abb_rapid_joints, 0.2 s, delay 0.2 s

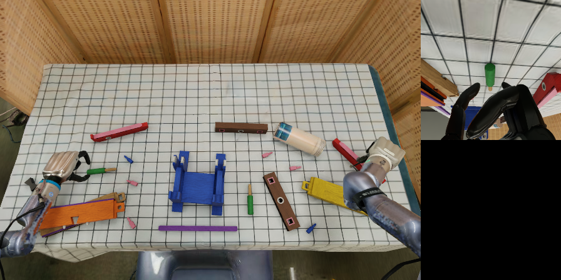R joints 43 -81 18 -61 17 54 -54, 466 -529 73, 34 26 -90, 64 -77 2, 34, tips -23 98 112, -40 126 136, -40 85 90, -52 87 72, -66 87 59. L joints -32 -81 -3 -67 61 45 0, 421 393 39, 8 -57 -82, 99 13 1, 36, tips 17 94 114, 40 124 137, 33 85 81, 45 87 64, 61 89 53. Camera 204 -32 850, 37 1 -93, 1 -100 -1
T_ROB_R: MoveAbsJ [43.1,-80.8,18.0,-60.6,16.7,53.8,-54.0], vmax, fine, tool0;
T_ROB_R: g_MoveTo 34.1;
T_ROB_R: Set_thumb [-22.8,97.7,112.0];
T_ROB_R: Set_index [-40.4,126.3,135.6];
T_ROB_R: Set_middle [-40.3,85.2,89.6];
T_ROB_R: Set_ring [-51.6,86.5,72.3];
T_ROB_R: Set_little [-66.0,87.0,59.2];
T_ROB_L: MoveAbsJ [-31.8,-81.2,-2.8,-67.1,60.9,44.7,-0.5], vmax, fine, tool0;
T_ROB_L: g_MoveTo 36.2;
T_ROB_L: Set_thumb [16.8,94.0,113.6];
T_ROB_L: Set_index [39.5,124.1,137.2];
T_ROB_L: Set_middle [33.1,85.0,81.5];
T_ROB_L: Set_ring [44.5,86.8,64.0];
T_ROB_L: Set_little [60.6,88.6,53.3];

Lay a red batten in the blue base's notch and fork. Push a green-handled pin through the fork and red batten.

T_ROB_R: MoveAbsJ [43.5,-82.1,18.0,-57.3,18.0,51.9,-55.3], vmax, fine, tool0;
T_ROB_R: g_MoveTo 31.7;
T_ROB_R: Set_thumb [-23.0,97.4,112.5];
T_ROB_R: Set_index [-40.4,127.0,135.8];
T_ROB_L: g_MoveTo 33.6;
T_ROB_L: Set_thumb [16.8,93.9,113.8];
T_ROB_L: Set_index [39.5,124.3,137.2];
